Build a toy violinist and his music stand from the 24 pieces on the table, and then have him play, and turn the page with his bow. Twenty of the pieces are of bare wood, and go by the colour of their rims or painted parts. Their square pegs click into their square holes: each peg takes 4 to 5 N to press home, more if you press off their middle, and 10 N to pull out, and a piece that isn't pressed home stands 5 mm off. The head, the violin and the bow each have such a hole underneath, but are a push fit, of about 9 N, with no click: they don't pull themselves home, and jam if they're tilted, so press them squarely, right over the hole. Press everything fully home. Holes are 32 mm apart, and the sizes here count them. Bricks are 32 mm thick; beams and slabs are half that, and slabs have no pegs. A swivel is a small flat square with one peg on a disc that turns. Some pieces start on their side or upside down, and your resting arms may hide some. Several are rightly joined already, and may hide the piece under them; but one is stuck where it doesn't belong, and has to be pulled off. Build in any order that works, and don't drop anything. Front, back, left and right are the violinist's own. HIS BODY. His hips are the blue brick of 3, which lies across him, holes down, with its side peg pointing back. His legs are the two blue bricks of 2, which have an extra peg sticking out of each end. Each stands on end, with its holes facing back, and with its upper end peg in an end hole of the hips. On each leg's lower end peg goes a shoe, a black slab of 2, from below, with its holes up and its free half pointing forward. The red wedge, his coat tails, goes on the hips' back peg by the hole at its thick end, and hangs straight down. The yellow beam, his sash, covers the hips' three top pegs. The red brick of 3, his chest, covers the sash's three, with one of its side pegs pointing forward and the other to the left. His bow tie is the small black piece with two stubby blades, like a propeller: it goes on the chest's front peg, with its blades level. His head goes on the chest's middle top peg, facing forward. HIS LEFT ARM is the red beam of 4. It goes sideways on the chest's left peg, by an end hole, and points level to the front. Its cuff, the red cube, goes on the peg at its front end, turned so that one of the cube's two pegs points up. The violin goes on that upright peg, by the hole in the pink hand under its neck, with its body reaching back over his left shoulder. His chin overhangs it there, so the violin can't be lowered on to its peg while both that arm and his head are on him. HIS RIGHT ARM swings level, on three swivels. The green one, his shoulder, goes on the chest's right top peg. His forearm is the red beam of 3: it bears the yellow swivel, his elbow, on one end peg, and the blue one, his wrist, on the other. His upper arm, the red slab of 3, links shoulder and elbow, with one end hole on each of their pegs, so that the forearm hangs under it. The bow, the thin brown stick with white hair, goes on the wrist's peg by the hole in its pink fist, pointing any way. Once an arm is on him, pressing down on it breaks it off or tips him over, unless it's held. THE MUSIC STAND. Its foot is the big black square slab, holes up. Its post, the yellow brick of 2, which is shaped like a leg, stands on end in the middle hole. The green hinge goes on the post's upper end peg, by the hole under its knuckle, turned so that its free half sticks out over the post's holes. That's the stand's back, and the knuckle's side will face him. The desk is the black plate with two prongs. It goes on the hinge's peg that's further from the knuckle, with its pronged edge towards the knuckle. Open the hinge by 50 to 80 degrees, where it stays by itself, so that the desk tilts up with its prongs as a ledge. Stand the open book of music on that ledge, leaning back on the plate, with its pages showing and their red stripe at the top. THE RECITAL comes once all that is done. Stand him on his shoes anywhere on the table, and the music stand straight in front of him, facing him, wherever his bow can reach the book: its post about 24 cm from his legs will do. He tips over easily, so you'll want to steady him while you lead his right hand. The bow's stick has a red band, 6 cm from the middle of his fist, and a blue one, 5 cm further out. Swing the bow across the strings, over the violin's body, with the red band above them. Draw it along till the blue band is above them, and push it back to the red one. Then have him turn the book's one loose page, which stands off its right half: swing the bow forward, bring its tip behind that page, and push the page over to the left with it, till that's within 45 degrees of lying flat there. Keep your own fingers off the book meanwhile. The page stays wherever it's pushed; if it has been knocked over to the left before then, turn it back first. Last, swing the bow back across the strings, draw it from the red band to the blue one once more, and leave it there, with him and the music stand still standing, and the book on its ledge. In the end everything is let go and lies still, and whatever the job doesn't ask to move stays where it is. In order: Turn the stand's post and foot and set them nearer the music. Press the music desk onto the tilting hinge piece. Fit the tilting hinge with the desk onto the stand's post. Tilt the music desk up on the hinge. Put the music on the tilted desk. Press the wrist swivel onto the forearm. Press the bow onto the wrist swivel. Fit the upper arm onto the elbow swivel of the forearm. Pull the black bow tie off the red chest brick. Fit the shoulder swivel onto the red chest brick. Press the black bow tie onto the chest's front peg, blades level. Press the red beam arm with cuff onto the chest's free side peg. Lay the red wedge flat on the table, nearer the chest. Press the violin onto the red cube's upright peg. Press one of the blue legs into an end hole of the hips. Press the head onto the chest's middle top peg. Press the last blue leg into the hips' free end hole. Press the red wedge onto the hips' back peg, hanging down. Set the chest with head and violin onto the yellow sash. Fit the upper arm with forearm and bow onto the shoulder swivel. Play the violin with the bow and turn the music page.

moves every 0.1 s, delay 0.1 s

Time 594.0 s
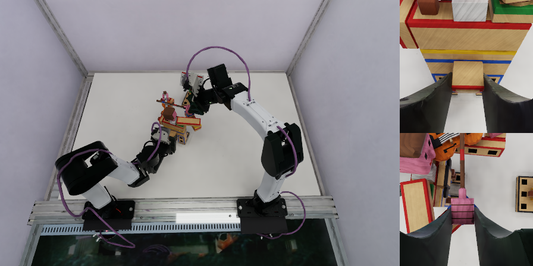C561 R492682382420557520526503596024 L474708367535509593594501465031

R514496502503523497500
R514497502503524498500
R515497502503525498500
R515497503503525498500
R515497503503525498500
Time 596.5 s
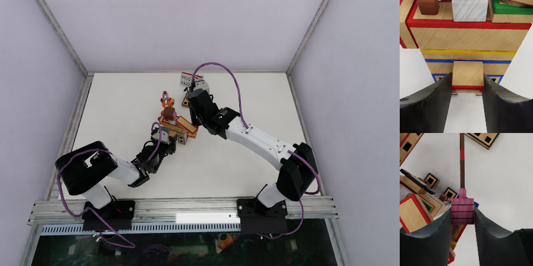C561 R500682376476562574596505527024 L474708367535509593594501465031

R523500506503528494500
R524500506503526494500
R524499506503524494500
R524499505504520493500
R523498505504518493500
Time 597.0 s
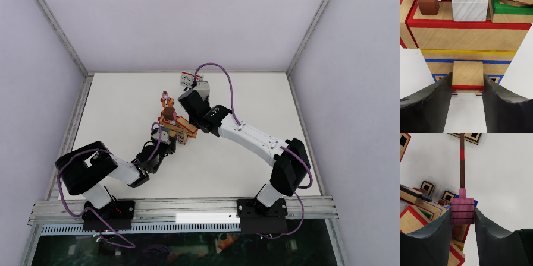C561 R500682376491564576600507507024 L474708367535509593594501465031

R521498505504514492500
R520498505504512492500
R521497508505510492500
R522497510505510492500
R521497513505509492500
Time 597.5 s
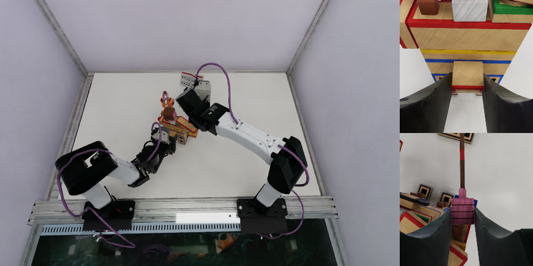C561 R502682377496564576600506499024 L474708367535509593594501465031

R520498516504508492500
R519498515504507493500
R519498516504507493500
R519498515504506493500
R516498515504505493500
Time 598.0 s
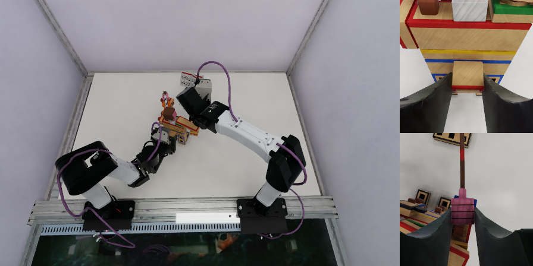C561 R503682379499564577600506497024 L474708367535509593594501465031

R516497516504505493500
R515497516504504493500
R514497515504504493500
R514498513504504493500
R513498511503503494500
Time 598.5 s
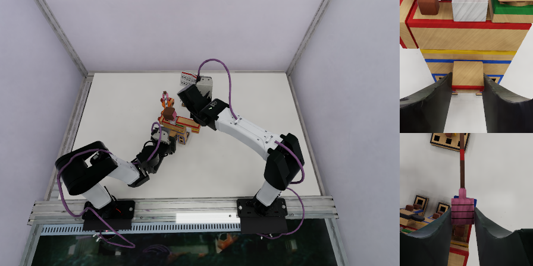C561 R504682382500564577600505496024 L474708367535509593594501465031

R513498509503503494500
R513498508503504494500
R512498508503504494500
R512498508503503494500
R512498507503503494500
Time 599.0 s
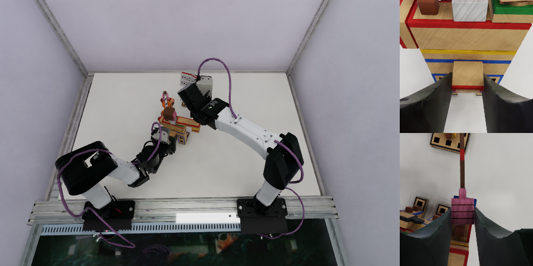C561 R504682383500563577600505496024 L474708367535509593594501465031

R512498505503504495500
R509498503503503496500
R506499502502502497500
R504500501
R502501500
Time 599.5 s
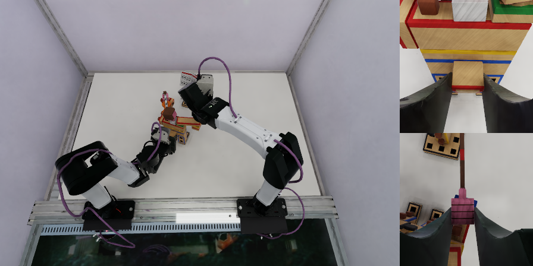C561 R506682385505561579600501494024 L474708367535509593594501465031

hold
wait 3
R498501501
R496501503500498500500
R493501505500496500500
R490500507500493500500
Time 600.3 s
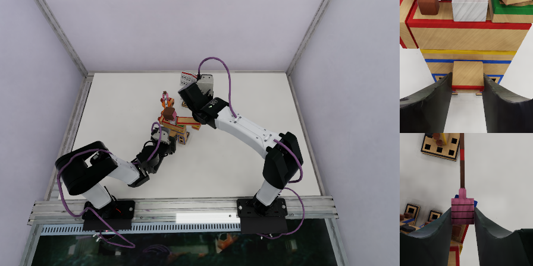C561 R507682385505561579600500494024 L474708367535509593594501465031

R488500505500490501500
R485500503499487501500
R483500500499485502500
R482501497498484502500
R480501495498483503500
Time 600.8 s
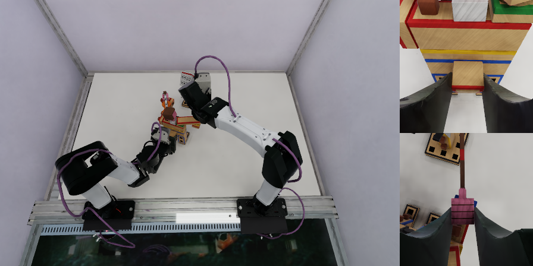C561 R505682387501559580600497501024 L474708367535509593594501465031

R479500493497482503500
R480500493497482503500
R482500494497482503500
R484500498497482503500
R486500501497482503500
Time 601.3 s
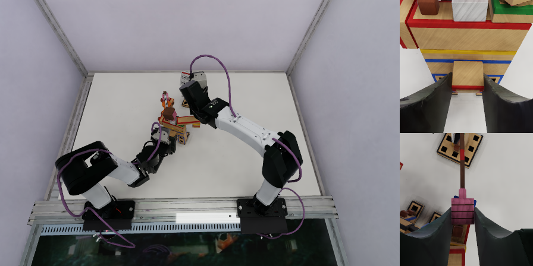C561 R501682389491559580599496514024 L474708367535509593594501465031

R488499503497484503500
R488499506498485503500
R488499503498488503500
R487499504499489504500
R487499505499490504500
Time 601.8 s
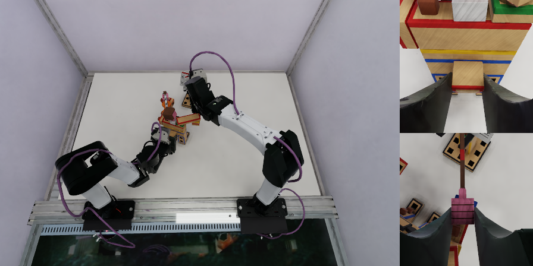C561 R501682391482560578597496525024 L474708367535509593594501465031

R487499507499491504500
R488499508499492503500
R487499509498492503500
R488498508498493503500
R489498506498493503500
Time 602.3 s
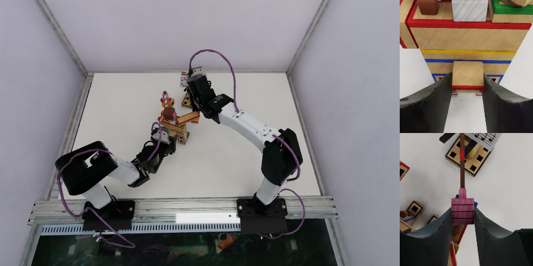C561 R500682394479560577596497528024 L474708367535509593594501465031

R490498502499494503500
R490498501499494503500
R490498500499495503500
R490498500499495503500
R490498500499495503500
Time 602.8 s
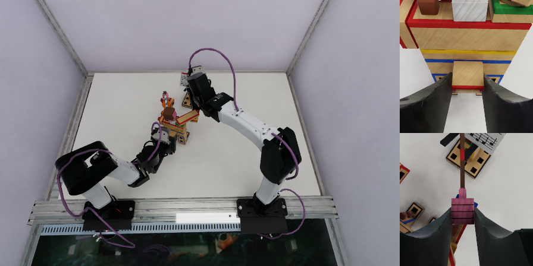C561 R500682395478560577595497530024 L474708367535509593594501465031

R490498500499496503500
R491497500499496503500
R493497499499497502500
R495497498
R497497498
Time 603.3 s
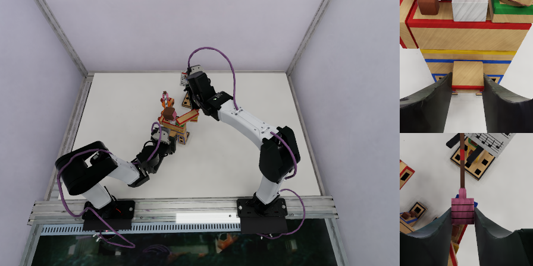C561 R498682396474560576594499533024 L474708367535509593594501465031

R499498498
R499499498
hold
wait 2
R502500496500499500500
R503500494501498501500
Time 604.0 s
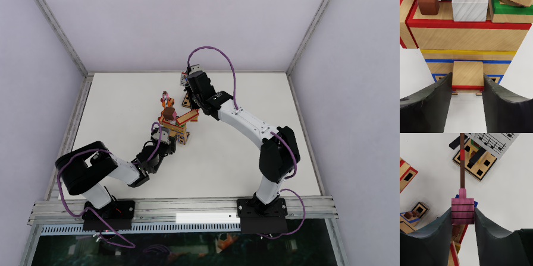C561 R498682395473560575594500534024 L474708367535509593594501465031

R502500487501496501500
R502500481502494501500
R499499478502492500500
R496497479502491500500
R490497480503489500500
R486499480502488501500
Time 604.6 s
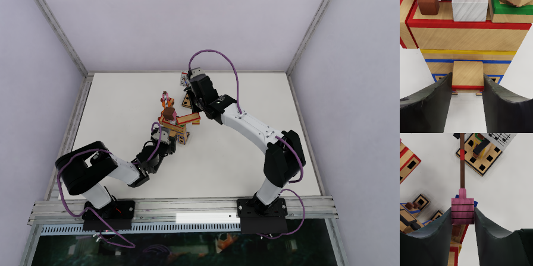C561 R498682391469560574592500539024 L474708367535509593594501465031

R484498481503488501500
R484498483503487501500
R487498487503487501500
R491498491503487501500
R493497494503486501500
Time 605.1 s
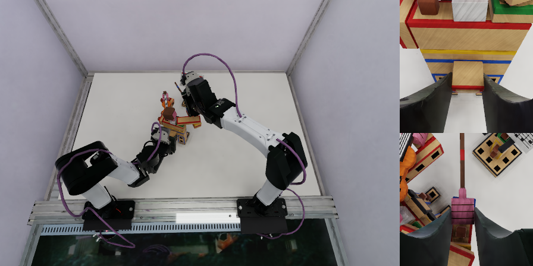C561 R493682386459559570586500551024 L474708367535509593594501465031

R495497496503485501500
R495497497503483501500
R497497499503483501500
R497497500503482501500
R496497501503481501500
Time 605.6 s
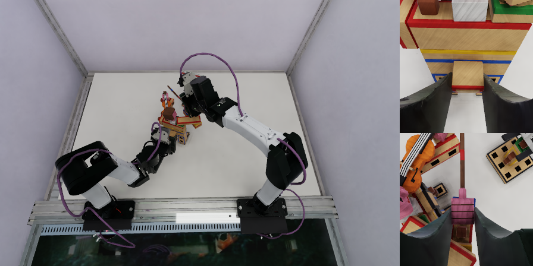C561 R490682385448559561576501565024 L474708367535509593594501465031

R495497502503480501500
R495497502503479501500
R494497503503479501500
R494497503503479501500
R494497502503479501500
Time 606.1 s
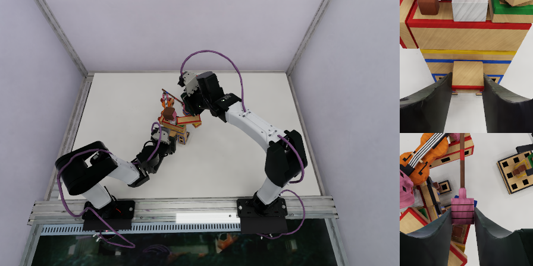C561 R489682385435558549561501579024 L474708367535509593594501465031

R494497502503479501500
R494497501503479501500
R494497502503479501500
R494497501503479501500
R494497501502479501500
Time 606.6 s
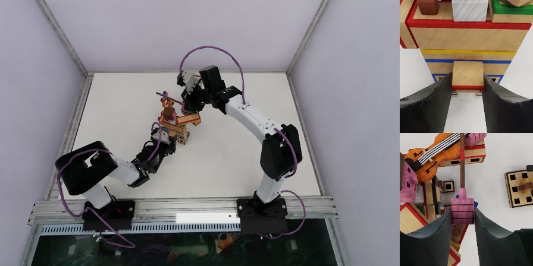C561 R488682387426558534542501591024 L474708367535509593594501465031

R494497500502480501500
R493497500502480501500
R492497500502480500500
R492498500502481500500
R491499499501482500500
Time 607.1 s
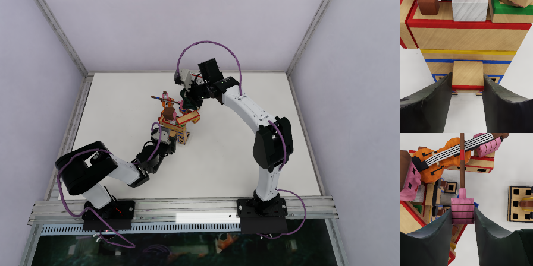C561 R485681388421559518523501597024 L474708367535509593594501465031

R493500498501483500500
R494500497500485500500
R494500496500486500500
R494500496500487500500
R495500496500489500500
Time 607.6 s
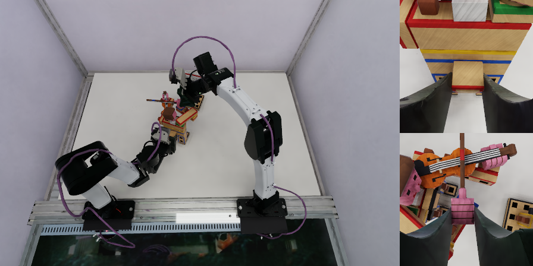C561 R482681390420560506507499600024 L474708367535509593594501465031

R496500495499490501500
R497500494499493501500
R498500494499494502500
R499500494499496502500
R499500494498496502500
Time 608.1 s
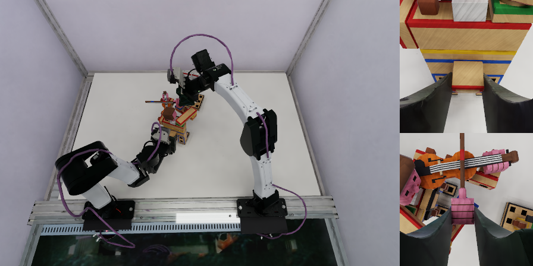C561 R481682390421561501500498600024 L474708367535509593594501465031

R499500494498497502500
R499500495498497502500
R499500496
R499500497
hold
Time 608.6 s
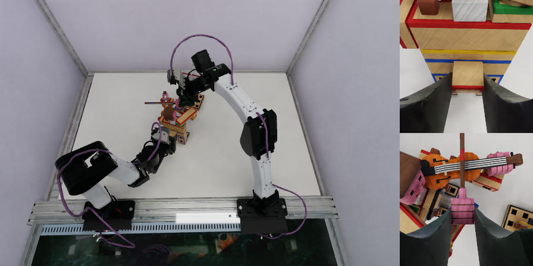C561 R480681389420560499497499600024 L474708367535509593594501465031

hold
hold
hold
R505500503
R509500506
R508500505
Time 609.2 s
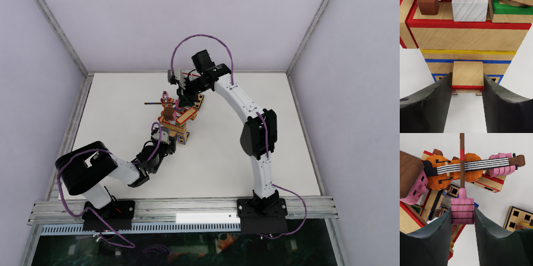C561 R481681388420559497497500600024 L474708367535509593594501465031

R506500505
R503500503
R501500502
R504500502
R506500502
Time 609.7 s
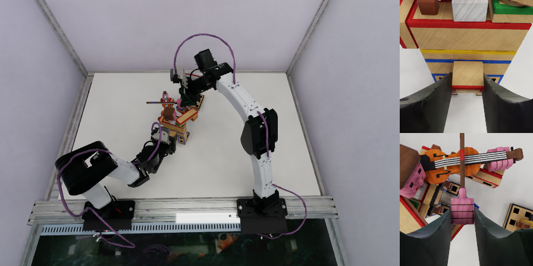C561 R482681389419559497497501600024 L474708367535509593594501465031

R512500503
R517500502
R520500502
R522500500
R517500497
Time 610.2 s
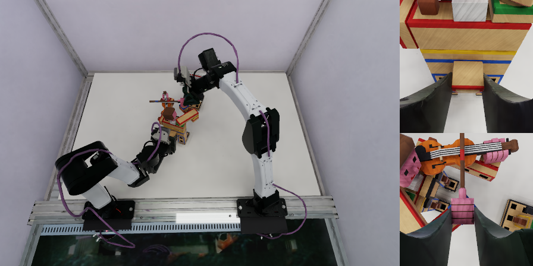C561 R486681391419558497497501600024 L474708367535509593594501465031

R516500495
R515498494502501497500
R516498494502501497500
R515498494501501497500
R515498495501501497500
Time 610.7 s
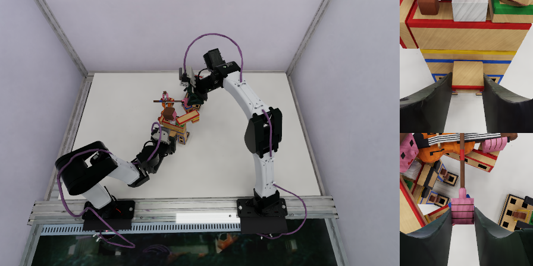C561 R490682391418558497497501600024 L474708367535509593594501465031

R515498495
R514497494
R513497494501501497500
R513497493501501497500
R510497493
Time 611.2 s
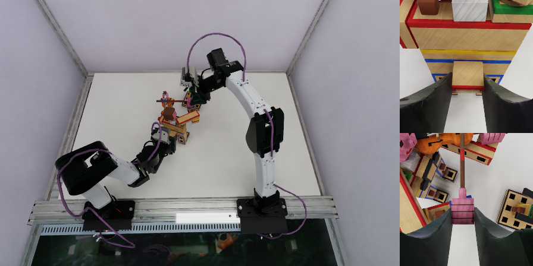C561 R492682392419558497497501600024 L474708367535509593594501465031

R509497493
R508497494
R507497494
R507497494
R507497495
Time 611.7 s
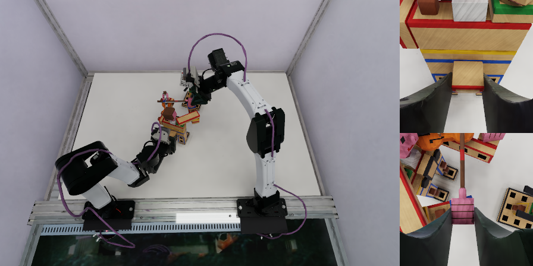C561 R493682391419558497497501600024 L474708367535509593594501465031

R505498496
R503500499
hold
hold
hold
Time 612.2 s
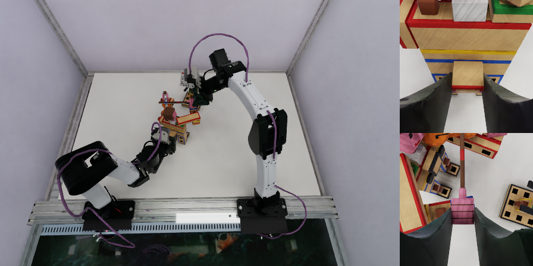C561 R495682390420560497497501600024 L474708367535509593594501465031

hold
R500500500501500500523 L499500500
R500500500500500500523 L498500501
R499500499500500500518
hold
hold
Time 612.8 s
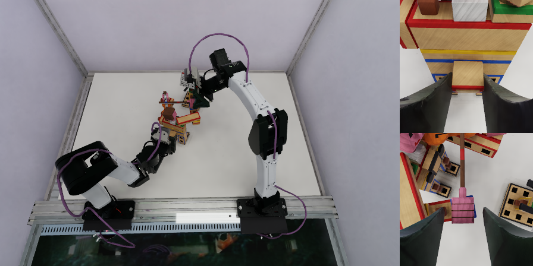C561 R495681390420560498498500600046 L474708367535509593594501465031

hold
R502498500
R505496500
R509493499 L499500500500500500524
R512489500 L500500500500500500524
R515485501 L499500500500500500523
R515481501
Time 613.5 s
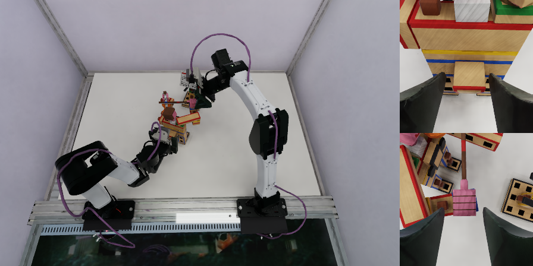C561 R498682389421561497498502600046 L474708367535509593594501465053

R515479501502498503500
R515480499501498503500
R515480498501498503500 L500501496
R514481497500498503500 L501501493
R516479496499497503500 L500500491
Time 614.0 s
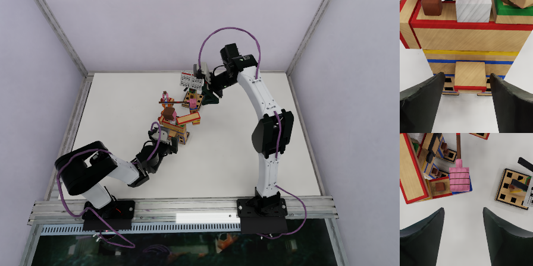C561 R505676391422562500500500600046 L474708367534509593594501465054

R518477496499497504500 L498499490
R513484497498497504500 L498499488
R505498497495497503500 L497500488
R498509497493497503500 L497501488
R494511498494497503500 L497502487
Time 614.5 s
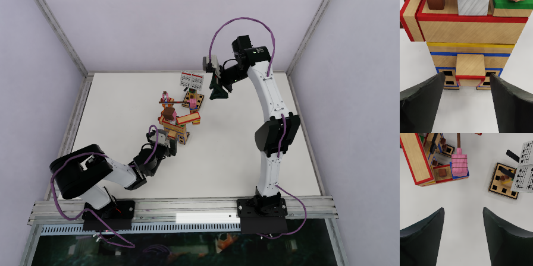C561 R512667390421562503500495600046 L473706363535508593594501465054

R493510500495497503500 L496502486
R493510501495498503500 L496502486
R494509501495498503500 L495502486
R495506502497499502500 L495504486
R497500501 L494506485498500502500
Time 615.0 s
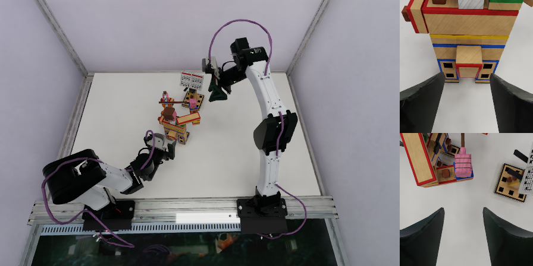C561 R511670390421561498498501600046 L471705359535507593593501464054

R498495500 L494507485497500503500
R500494500 L493509484497500503500
R501496500 L494509484497499503500
R501497500 L494511484497499503500
R501497499 L494512486496499504500
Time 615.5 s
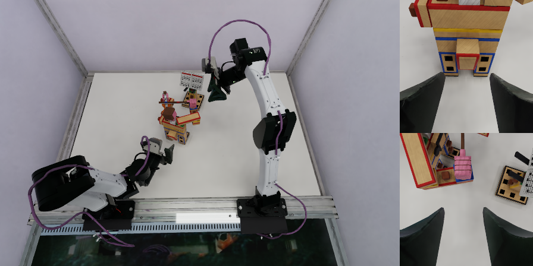C561 R511670390420560497497501600046 L470703353537505593593500463054

R500497499 L493511488497498504500
R501498499 L494510489497498504500
R501498500 L494511489497499504500
R501498500 L494512489496499504500
R501498499 L495511492497499504500
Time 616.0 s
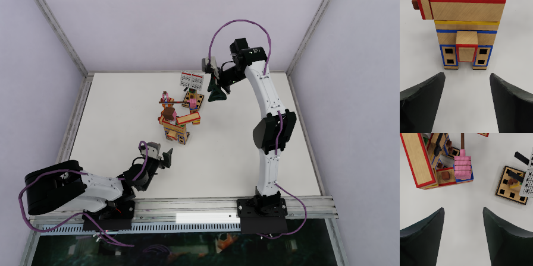C561 R511670390420560497497501600046 L468703349536505593593500464054

R500498499 L496511494497499504500
R500498499 L497513496497499505500
R501498500 L498514497496499505500
R501498500 L499512497497499504500
L499511497497500504500
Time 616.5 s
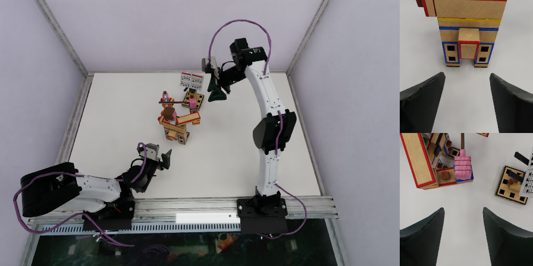C561 R511670390420560497497501600046 L467703348536506593593500464054

L500509498498500503500
L499508499498500502500
L500505499
L500504499
L500502500
